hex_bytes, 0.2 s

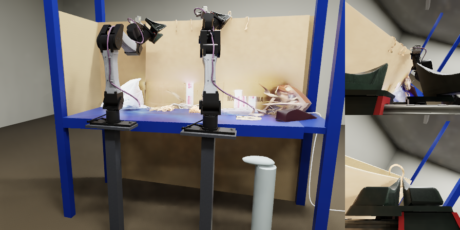R 325 -288 1522, 59 -65 48, 12 -52 -85, 6. L -62 -211 1510, 65 -58 49, 26 -44 -86, 87. Camera 268, 0 19 98, 100 0 0

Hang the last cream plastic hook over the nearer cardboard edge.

77B78076E8177FA7F0FFF800800800800800800000
